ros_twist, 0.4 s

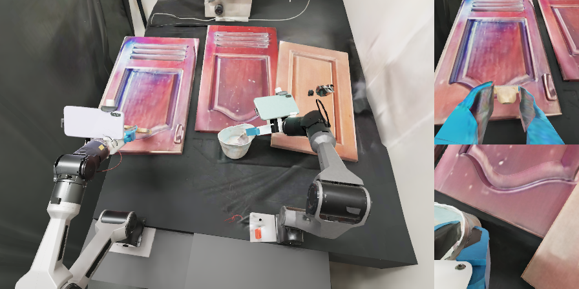R 328 -164 90, 46 42 -79, 35 -90 -27, 18. L 295 261 189, 78 -8 -62, -9 -100 1, 24. Camera -160 -35 883, 48 0 -88, -1 -100 -1

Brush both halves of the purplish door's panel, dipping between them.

right_twist: {linear: {x: 0.004, y: -0.011, z: 0.029}, angular: {x: 0.01, y: -0.01, z: 0.00}}
right_gripper: {position: 0.030}
left_twist: {linear: {x: 0.143, y: 0.009, z: 0.026}, angular: {x: -0.03, y: -0.06, z: 0.18}}
left_gripper: {position: 0.018}
